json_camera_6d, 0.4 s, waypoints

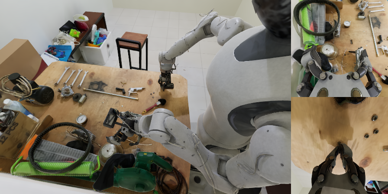R 136 -65 1022, 0 77 64, -100 -1 1, 4. L -141 137 616, -80 16 57, 24 -80 55, 120. Camera 812, 0 -57 -82
{"right": {"position": [0.136, -0.065, 1.022], "rotation": [-0.010, 0.639, -0.769, -1.000, -0.006, 0.009], "gripper": 0.004}, "left": {"position": [-0.141, 0.137, 0.616], "rotation": [-0.543, -0.582, -0.605, 0.239, -0.798, 0.553], "gripper": 0.120}}

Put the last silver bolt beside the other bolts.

{"right": {"position": [0.135, -0.071, 1.015], "rotation": [-0.012, 0.637, -0.771, -1.000, -0.007, 0.010], "gripper": 0.000}, "left": {"position": [-0.141, 0.137, 0.617], "rotation": [-0.544, -0.582, -0.605, 0.239, -0.798, 0.553], "gripper": 0.121}}
